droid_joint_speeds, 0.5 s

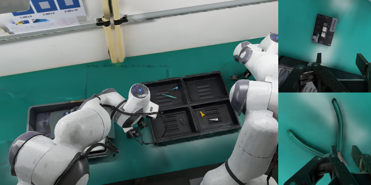R joints -16 36 -18 -103 17 134 -85, 543 -671 58, -2 3 -100, -65 76 4, 32. L joints -25 17 -18 -128 11 142 21, 394 -31 84, -1 4 -100, 96 29 0, 64. Camera 2 30 1260, 42 -8 -90, -18 -98 0

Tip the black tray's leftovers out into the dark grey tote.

[0.05, 0.13, -0.01, 0.28, -0.04, -0.51, 0.42, 0.63, -0.08, 0.31, 0.12, 0.53, -0.07, -0.39, -0.56, 0.34]
